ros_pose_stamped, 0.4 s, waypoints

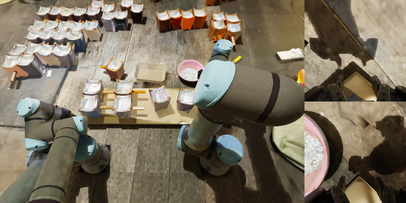R 403 -295 65, -3 2 -100, -71 -70 0, 55. L 181 408 62, 23 -23 -95, 71 71 0, 55. Camera -185 -5 937, 49 2 -87, 2 -100 -1
right_pose: {position: {x: 0.4035, y: -0.2945, z: 0.0645}, orientation: {x: -0.923, y: 0.385, z: 0.016, w: 0.005}}
right_gripper: {position: 0.0555}
left_pose: {position: {x: 0.1809, y: 0.4081, z: 0.0616}, orientation: {x: 0.376, y: 0.912, z: -0.062, w: 0.151}}
left_gripper: {position: 0.0550}

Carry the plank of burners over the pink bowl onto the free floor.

right_pose: {position: {x: 0.4015, y: -0.2920, z: 0.0387}, orientation: {x: -0.923, y: 0.385, z: 0.016, w: 0.005}}
right_gripper: {position: 0.0552}
left_pose: {position: {x: 0.1817, y: 0.4064, z: 0.0349}, orientation: {x: 0.377, y: 0.912, z: -0.062, w: 0.150}}
left_gripper: {position: 0.0552}
